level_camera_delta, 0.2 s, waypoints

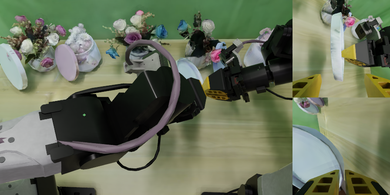R 143 443 260, -86 50 2, 50 86 -4, 5. L 69 376 209, 54 56 63, 74 -68 -3, 54. Camera 575, -1 88 47, 100 1 0

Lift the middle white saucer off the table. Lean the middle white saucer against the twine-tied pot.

R500500500500500500495 L508517515499500504501
